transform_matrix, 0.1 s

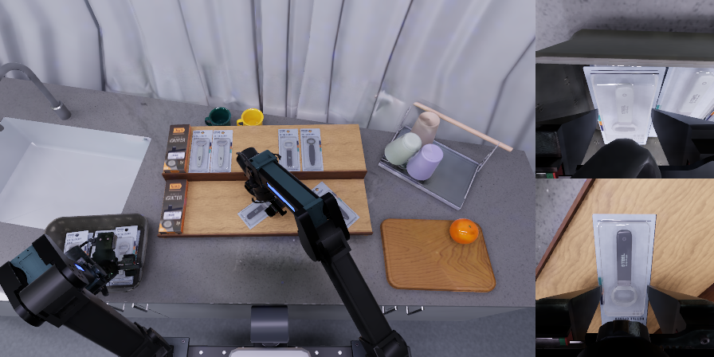R 427 20 61, 3 -3 -100, 77 64 0, 57. L 244 440 46, 49 4 -87, -10 100 -1, 57. Camera -5 -6 1035, 47 2 -88, 1 -100 -1
right matrix: -0.636 0.771 0.034 0.427 0.770 0.637 -0.034 0.020 -0.048 0.005 -0.999 0.061; gripper: 0.057
left matrix: -0.864 -0.097 0.494 0.244 -0.087 0.995 0.044 0.440 -0.496 -0.006 -0.868 0.046; gripper: 0.057

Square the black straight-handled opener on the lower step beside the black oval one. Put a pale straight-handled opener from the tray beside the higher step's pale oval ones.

right matrix: -0.636 0.771 0.036 0.428 0.770 0.637 -0.032 0.021 -0.048 0.007 -0.999 0.055; gripper: 0.017
left matrix: -0.863 -0.097 0.496 0.245 -0.083 0.995 0.051 0.441 -0.499 0.003 -0.867 0.040; gripper: 0.017
